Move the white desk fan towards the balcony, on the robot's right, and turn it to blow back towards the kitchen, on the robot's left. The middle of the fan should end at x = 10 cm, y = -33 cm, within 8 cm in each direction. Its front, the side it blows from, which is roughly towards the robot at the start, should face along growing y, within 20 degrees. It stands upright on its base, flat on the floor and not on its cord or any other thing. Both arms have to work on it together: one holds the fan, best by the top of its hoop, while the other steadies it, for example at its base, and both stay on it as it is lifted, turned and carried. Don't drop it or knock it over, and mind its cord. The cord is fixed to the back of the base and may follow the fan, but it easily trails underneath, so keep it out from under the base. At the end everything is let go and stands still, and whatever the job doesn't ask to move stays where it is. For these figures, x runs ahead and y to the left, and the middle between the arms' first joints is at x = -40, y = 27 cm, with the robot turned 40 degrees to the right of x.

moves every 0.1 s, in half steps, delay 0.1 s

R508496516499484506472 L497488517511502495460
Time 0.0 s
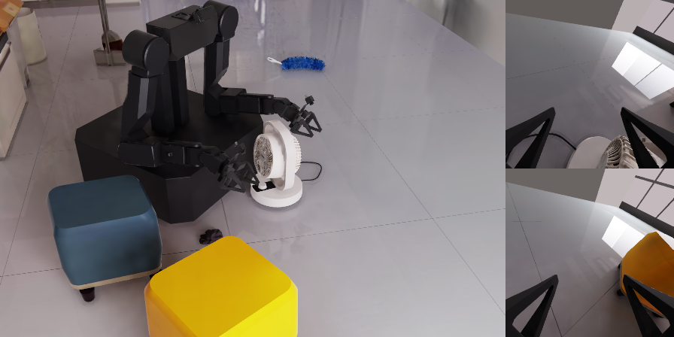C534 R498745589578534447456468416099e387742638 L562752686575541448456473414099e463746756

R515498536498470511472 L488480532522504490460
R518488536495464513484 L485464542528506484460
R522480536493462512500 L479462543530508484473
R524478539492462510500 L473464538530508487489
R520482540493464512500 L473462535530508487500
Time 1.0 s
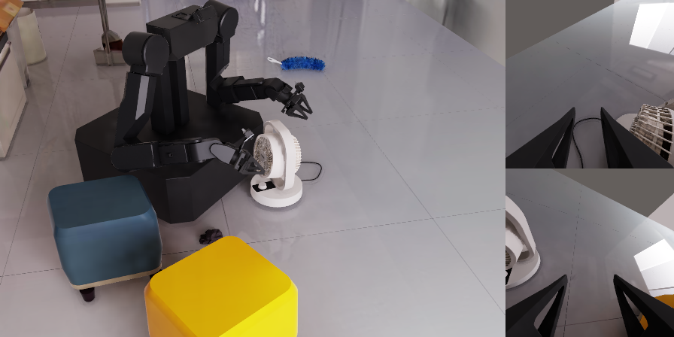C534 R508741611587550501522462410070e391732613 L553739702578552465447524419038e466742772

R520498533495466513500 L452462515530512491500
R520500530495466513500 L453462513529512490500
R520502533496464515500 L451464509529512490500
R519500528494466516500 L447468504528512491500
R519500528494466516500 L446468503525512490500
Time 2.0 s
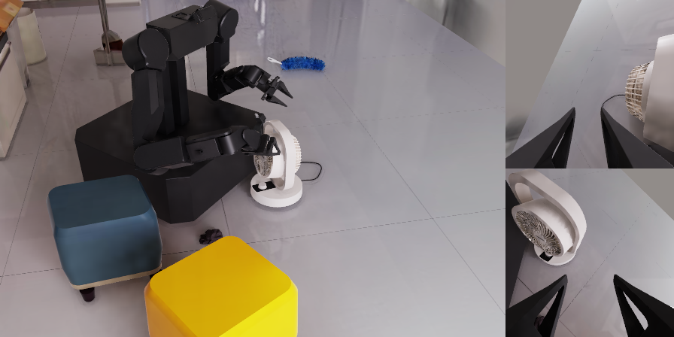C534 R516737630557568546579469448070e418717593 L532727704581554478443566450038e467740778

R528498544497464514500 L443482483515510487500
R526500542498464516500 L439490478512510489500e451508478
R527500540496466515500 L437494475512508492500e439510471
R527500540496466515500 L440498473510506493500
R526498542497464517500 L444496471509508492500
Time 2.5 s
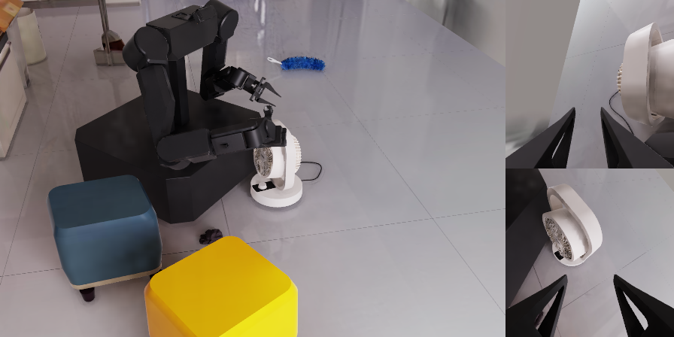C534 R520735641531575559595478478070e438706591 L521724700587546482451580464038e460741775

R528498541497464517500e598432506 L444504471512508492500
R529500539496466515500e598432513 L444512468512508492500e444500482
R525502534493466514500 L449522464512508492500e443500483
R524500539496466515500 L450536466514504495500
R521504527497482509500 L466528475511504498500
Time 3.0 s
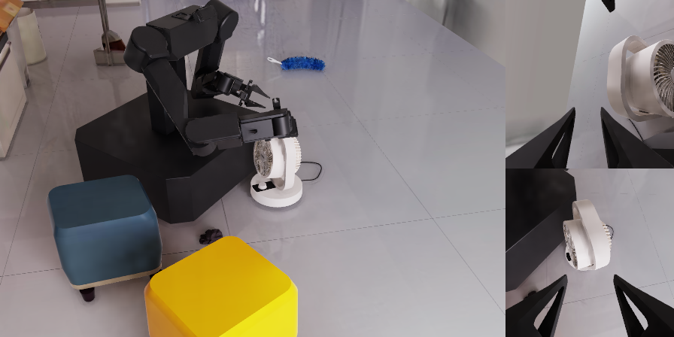C534 R525733650505577564599488508070e458693593 L512723694591537482460587473038e453742772

R516496516493482507500 L471528476509506499500
R511498524498478508500e560418520 L477526480508502494500
R513500523491476508500 L474532476511504495500e473498492
R514494520492484503500 L480528485509504499500e469496494
R506500520499490506500e536456524 L483524490507500503500
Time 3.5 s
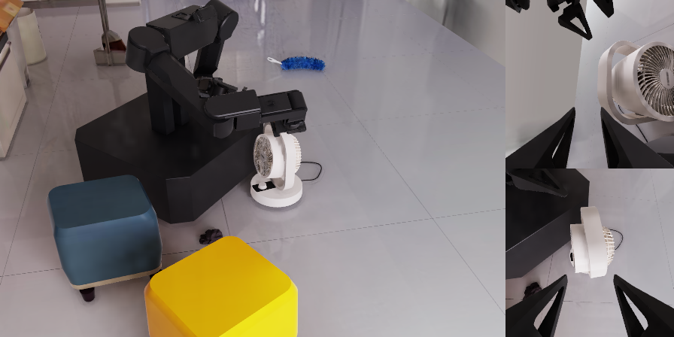C534 R528731655489579561596493526070e472677598 L508728689593532481465592481038e451742770

R503508512497490507500e535444522 L490520492506500498500
R509504503488486503500 L492520488505500497500
R512496514494486502500 L489522488506502498500
R506504515496488505500 L489520488508502497500
R506504513496488505500e537444540 L490518490507502495500
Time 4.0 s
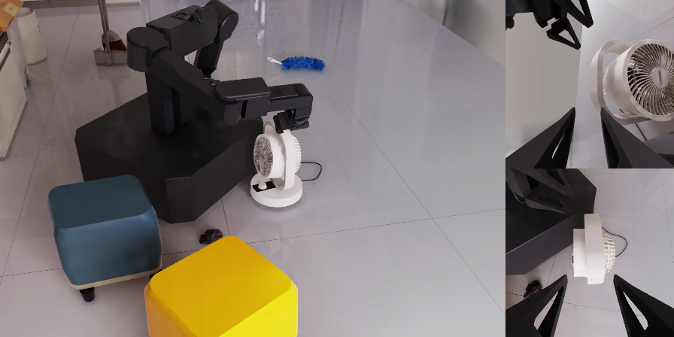C534 R529731659479577560594498535070e479667604 L507732688594530483467593484038e450742770

R509502506494492502500e531444535 L492516491
R505502494490496500500 L494510495
R502506496 L495504496
R500508500 L495502496
R500508500 L495502496
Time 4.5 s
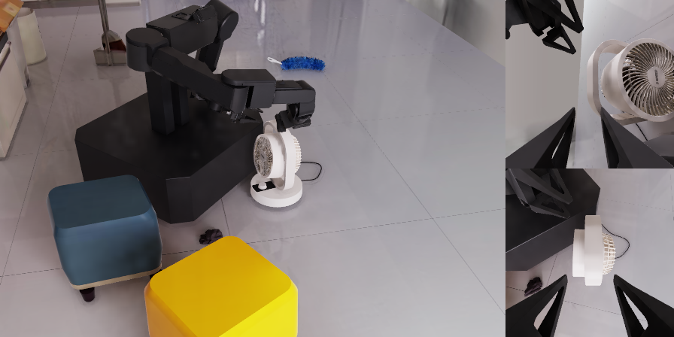C534 R530731660476578557592499539070e484659608 L506734687594530483468594486038e450742770

R500506500 L496502498
R500504500
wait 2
R501514512 L513510498
R502524521 L527520496
R496532529502498503500e515510526 L539524497
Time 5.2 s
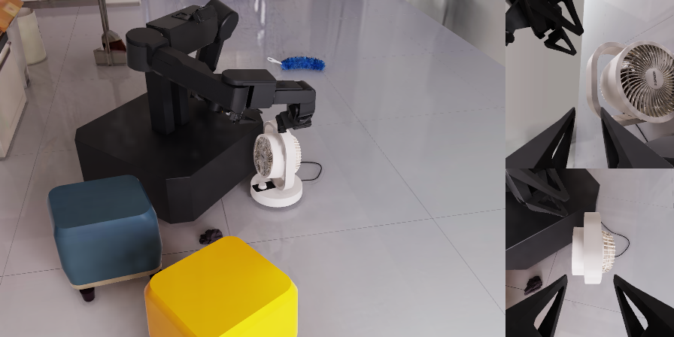C534 R531733660477580556592499539070e484660609 L508735686594529482468594487038e451742769

R493536532e516508528 L544522497
R492536517 L542518498
R496524515 L537516501
R491524516501498502500 L533512502
R493516514 L522510504
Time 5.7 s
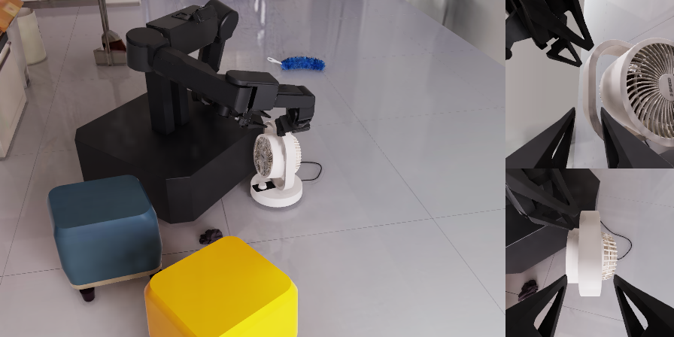C534 R530739666476579557592500540070e487662613 L515739684594529482468594486038e455743768

R495512511e508496512 L519506504
R496514508e508494512 L518508502
R492514503 L521506503
R499508506 L522506504
R497508509 L522508504
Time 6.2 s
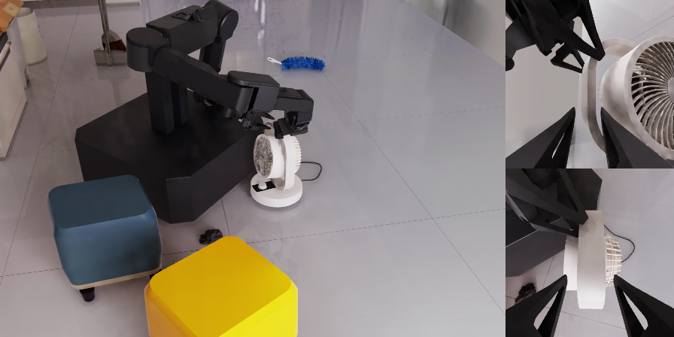C534 R529742668475578557592500540070e488663615 L518739683594529482468594486038e457744767

R497508509 L519508504
R497504507 L515504504
R497504507e506496508 L509502506
R496504505e505496507 L508502504
R496502501 L508502504
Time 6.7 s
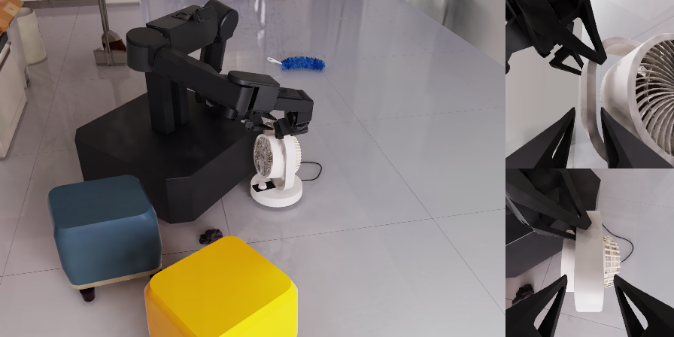C534 R528744669475578557591500540070e488663615 L520740683594529483468594486038e458744767

R500498500 L508502504
R501498502 L505500504
hold
hold
hold
R500498500500500500460 L501500502501500502477
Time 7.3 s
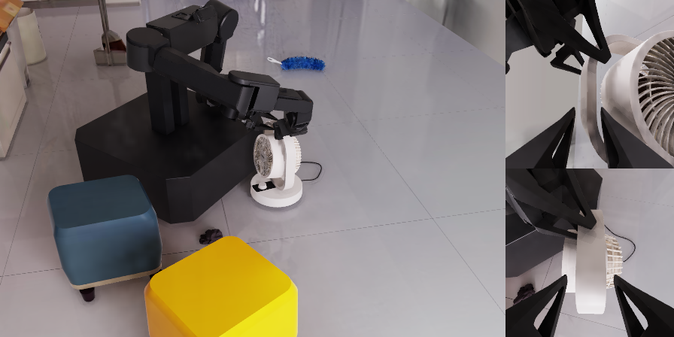C534 R528744669475578557591500540070e488663616 L521740684594529483468594487038e458744767

R500498500500500500460 L501500502501500502477
R500498500500500500460 L503496501499500498488
R500498500500500500462 L503494501499498498493
R500500500500500500462 L501496502500498500493
R500500500500500500462 L500496500500500500493
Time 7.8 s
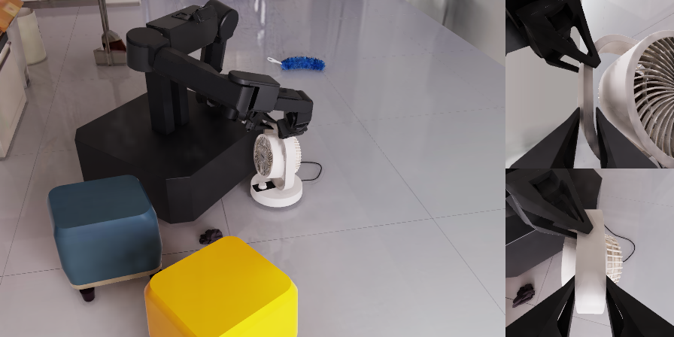C534 R528744669475578557591500540039e488663616 L520741683594530482467594487023e459744767

L501496502
L501496502
L501496502
L501496502
L501496502
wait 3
R500482500 L500480500
R500466500 L500464500
R502448496 L502446499
R502434496499500498490 L504434495493504497490
R503440491499508498490 L510438490492510496490
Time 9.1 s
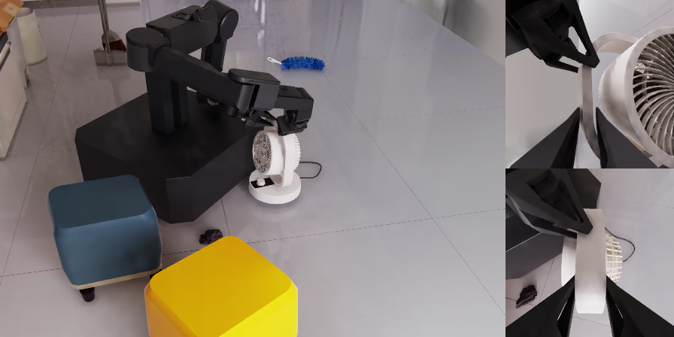C534 R528740670474578557592502540039e488661615 L520737684593532483466594491023e460744767

R502452484501512497490 L514450488491514497490
R509470474503520498490e480472467 L524468479493522497490
R517476469505526497490e480472470 L535476474495528496490
R526480453502530496490 L551480461494532495504
R529484444501532497490 L556486450495534496500
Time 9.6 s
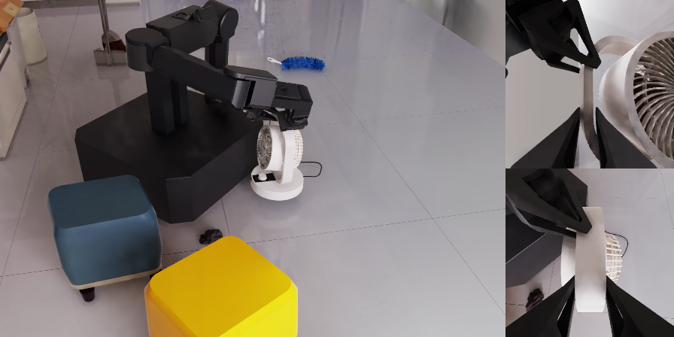C534 R531734664485579559597502523039e485656610 L525731680588532466464593495022e469744767

R521486459502522499490 L541490465499520496500
R525488459501520497490 L545492462499516496500
R529488451502524499490 L549494455499522498500
R533488446502526499490 L557492449498524497500
R534486448502528499490 L560492450499520496500
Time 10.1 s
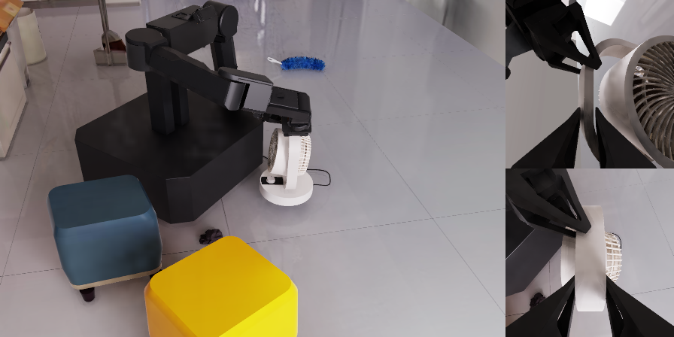C534 R537734653498579561600501501039e481655605 L535730669578532446464593503022e484742767

R533488446502528499490 L560494450501522497500
R531488445502526496490 L557492449499520496500
R533486449502528496490 L560492450499518496500
R531488445502530499490 L558496446499520498500
R528490445502528499490 L557496445502520499500
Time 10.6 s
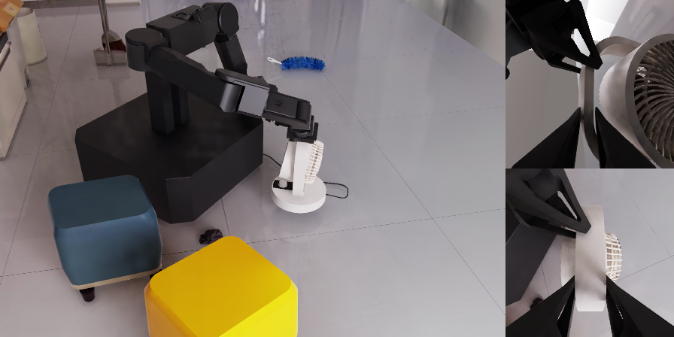C534 R545734640514580559597501475039e479655602 L547730656564531430466593511021e502737762

R531490445503526498490 L558496446503516498500
R531492445503528498490 L558498443501518497500
R527496448503528498490e486516483 L555502446502516499500
R524500447503528498490e483520482 L554506444503516498500
R528498445506530498490 L555504438503516498500
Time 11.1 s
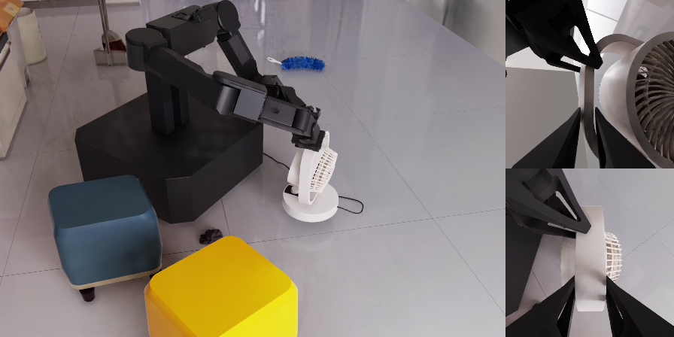C534 R552734628527580553589501454039e477657600 L557731643551533420469593518021e516731754

R527494448505528497490 L556502440502512496500
R529492446504526495490 L555498438501510494500
R529492439502528496490 L555500436501510494500
R524494440503528498490 L552502433502510496500
R522496439503528498490 L550504432502508496500
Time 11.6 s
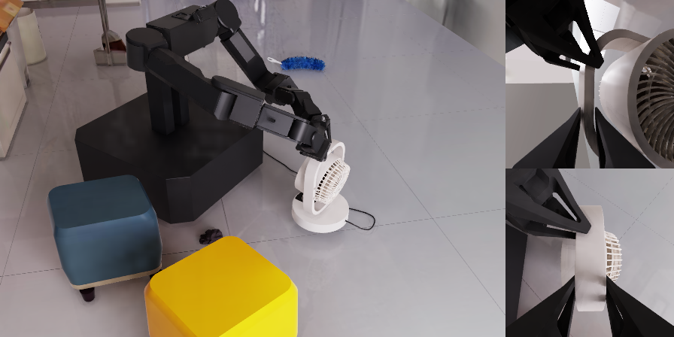C534 R557737616538580546577500436039e476660599 L566733629539534415473593525021e526723744

R522496437505528497490 L551502429504508495500
R520494438504526495490 L548500431502506496500
R518492437504526495490 L545500431503504493500
R518490437504526495490 L544500429503504493500
R513492438505524497490 L539498430504504495500
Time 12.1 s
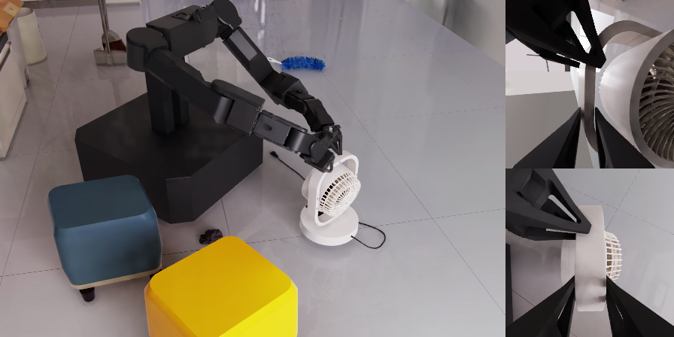C534 R561739603547580538562501421039e476664599 L573735614532535412479593529020e532716728

R509490436503524498490 L533496427503502493500
R505488429502526496490 L533494427503500491500
R505486436501524494490e485512486 L530492434504500492500
R496484437504520495490 L519490432503498493500
R484482431505522494490 L506488423502496492500
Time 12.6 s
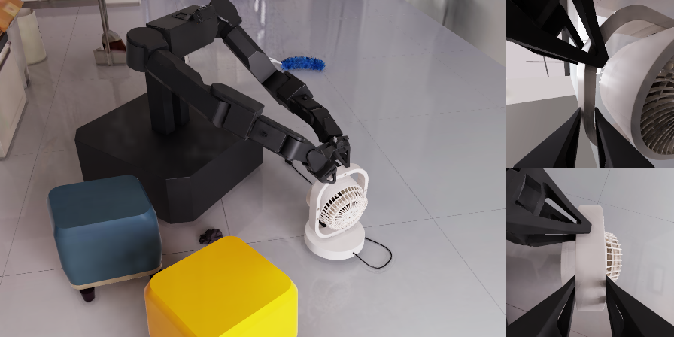C534 R562739589553580528547500412039e474666597 L576736598531536412483593532021e533707711

R479488434505520497490 L499490428503498491500
R469486437505518497490 L490488432503498491500
R469486444504518495490 L487486439503496491500
R475486456504514495490e449500457 L493484454502496492500
R471484461502510496490 L489484459500496493500
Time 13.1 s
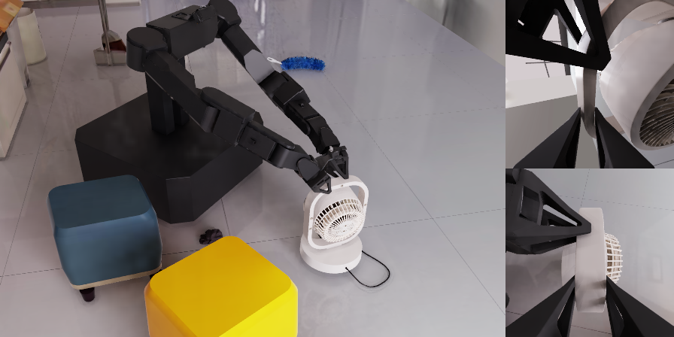C534 R556740577556580521535500406039e468666591 L572737584533537413486593534020e529701697

R479484469504510495490 L488484465500496490500e491468462
R481484476504508495490 L494480473500496493500e497468471
R486488480504506495490 L501486480500498493500
R493496486503504493490 L503492483498498494500
R495494486504502495490 L507492488501498494500
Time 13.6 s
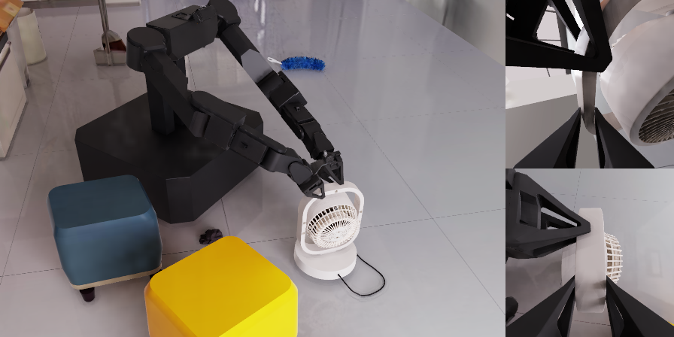C534 R552741572558580518529500404039e461667586 L568738579537536414489593535020e526698690

R494496487 L509494492
R499496488 L513494494
R503498493 L513496494498498494500
R503502493 L514498495
R504502492 L515498497
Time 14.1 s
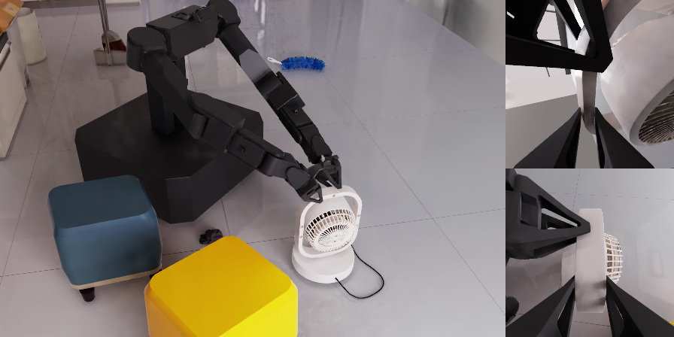C534 R550743571558580518529501404039e461669587 L566741577536536414488593534020e524698688

R504502495 L516498499
R502502496 L513496498
L512496499
L511496502
L510496500
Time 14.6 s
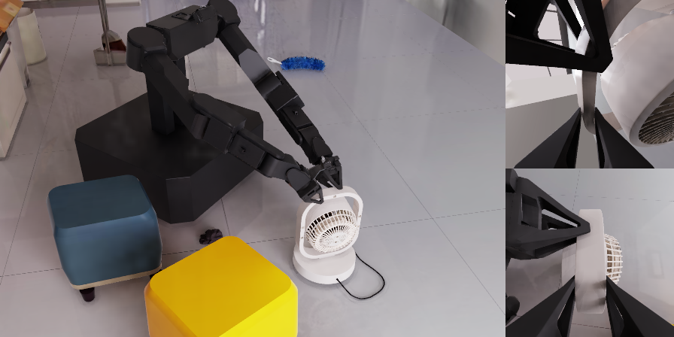C534 R551744571559579518529501404039e462669587 L567741577537535414489594533020e524697686

L510496500
L510496500
L508496502
L508496502
R500500500500502500530 L508496502501500497517
R500500500500502500530 L508496502501498497517
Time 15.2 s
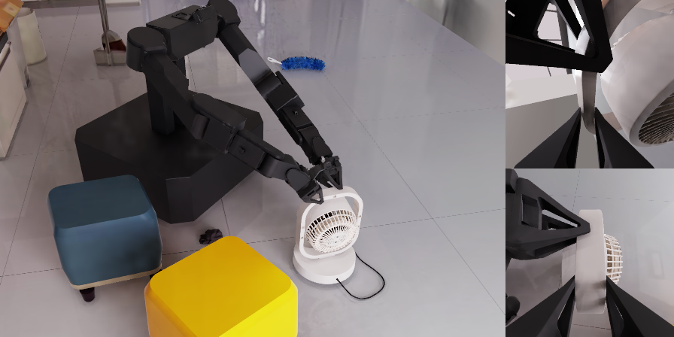C534 R551743571559578519528501404040e462669587 L568740577537535414490594533025e524696686

R498502501500500500527 L506500501500498500511
R498504504498498501507 L496506501
R498504501 L496508501
R498504504 L494506499
R498502504 L496506501
